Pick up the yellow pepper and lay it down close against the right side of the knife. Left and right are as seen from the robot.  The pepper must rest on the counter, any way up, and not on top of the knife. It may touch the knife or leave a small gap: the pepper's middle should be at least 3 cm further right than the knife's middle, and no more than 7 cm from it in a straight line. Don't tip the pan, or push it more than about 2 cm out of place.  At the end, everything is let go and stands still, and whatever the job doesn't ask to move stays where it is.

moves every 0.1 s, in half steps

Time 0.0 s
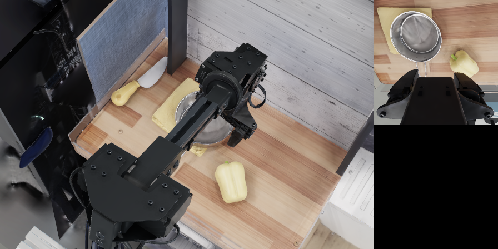C564 R514694347481598495426489566051

R505506489506478495500
R506514483511456493500
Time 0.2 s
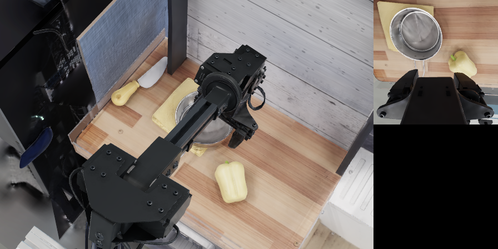C564 R514695346482598494418488557051

R514526460513436489500
R522534443514424484500
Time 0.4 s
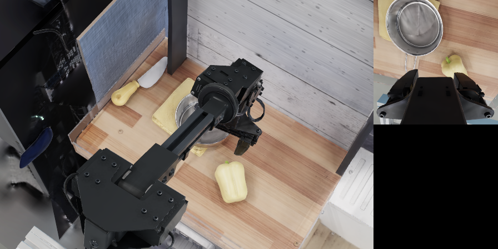C564 R515698342487599495406490533051

R522536443512426483500
R521536452511430485500
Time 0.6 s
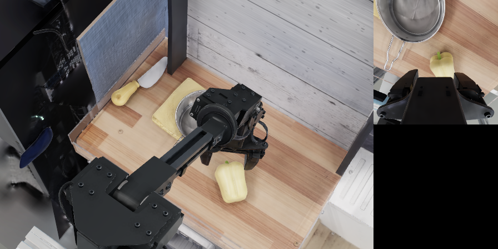C564 R517702336494600497400494506051

R513528471507448489500
R507522485503468492500
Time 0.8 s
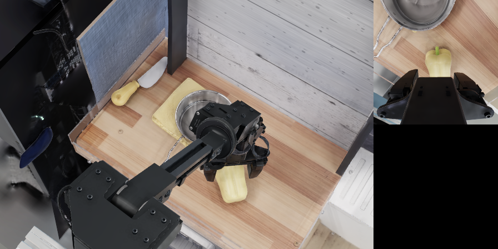C564 R518705333497600498401497490051

R502512500504484496500
R498504500502494498500
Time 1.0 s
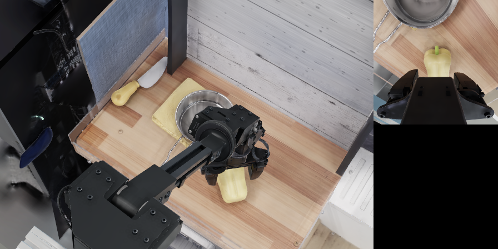C564 R518705333499600498401498486051

hold
hold
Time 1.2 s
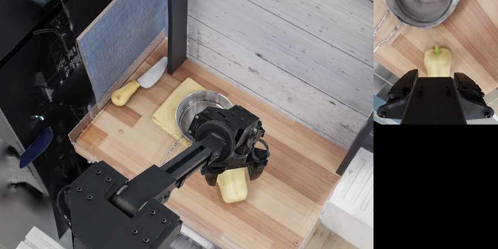C564 R518705333499600498401498486051

R500502504
R500500504
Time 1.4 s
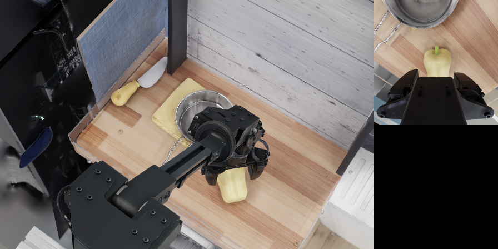C564 R518705333499600498401499486051

hold
hold
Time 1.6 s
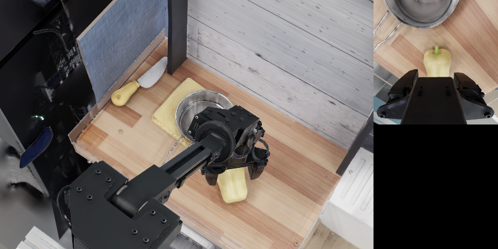C564 R519705333499600499401499486051

hold
R500510502
R502518502
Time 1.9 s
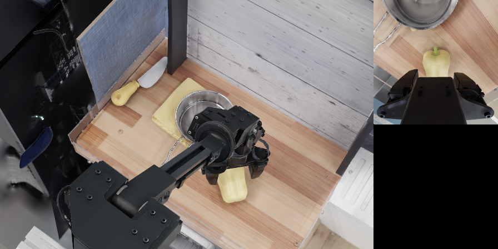C564 R519706333500600500401500486051

R502528500
R502532498
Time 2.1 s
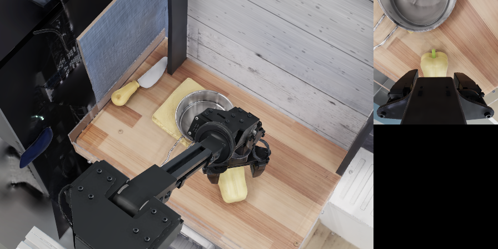C564 R519707334501600501401502485051

R498534496
R498528496
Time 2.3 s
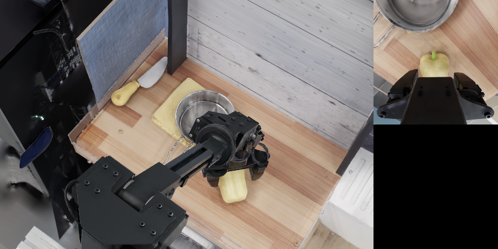C564 R519710334501600501401501485051

R498520498
R498516498
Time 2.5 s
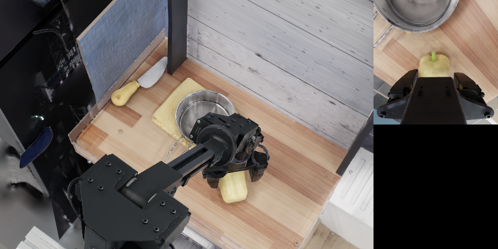C564 R519711334501600501401501485051

R498512498496500502494
R498510496496500502494
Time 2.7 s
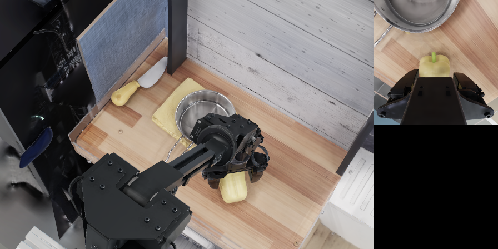C564 R519711334501600501401501485048

R498506498498500502488
R500506498498502502488
